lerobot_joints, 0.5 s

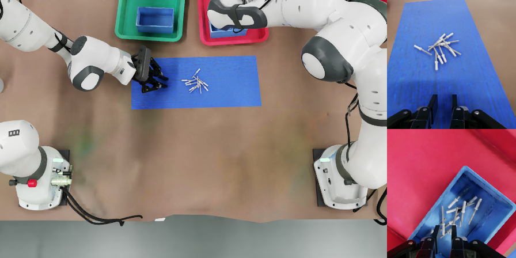R joints 39 42 -3 -96 2 137 82, 545 -120 37, 0 -1 -100, -72 -69 1, 20. L joints 16 51 -42 -144 46 196 40, 313 104 17, -7 -69 -72, -99 11 0, 24. Camera -158 -23 1257, 23 1 -97, 0 -100 -1
{"right_j1.pos": 38.5, "right_j2.pos": 41.9, "right_j3.pos": -2.5, "right_j4.pos": -95.6, "right_j5.pos": 1.6, "right_j6.pos": 137.3, "right_j7.pos": 82.4, "right_grip.pos": 23, "left_j1.pos": 15.9, "left_j2.pos": 51.1, "left_j3.pos": -42.2, "left_j4.pos": -143.7, "left_j5.pos": 46.1, "left_j6.pos": 196.1, "left_j7.pos": 39.8, "left_grip.pos": 27}

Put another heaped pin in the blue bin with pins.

{"right_j1.pos": 38.4, "right_j2.pos": 39.8, "right_j3.pos": -2.7, "right_j4.pos": -96.1, "right_j5.pos": 2.2, "right_j6.pos": 135.8, "right_j7.pos": 81.9, "right_grip.pos": 23, "left_j1.pos": 15.9, "left_j2.pos": 51.3, "left_j3.pos": -42.1, "left_j4.pos": -143.5, "left_j5.pos": 46.0, "left_j6.pos": 195.9, "left_j7.pos": 39.7, "left_grip.pos": 28}
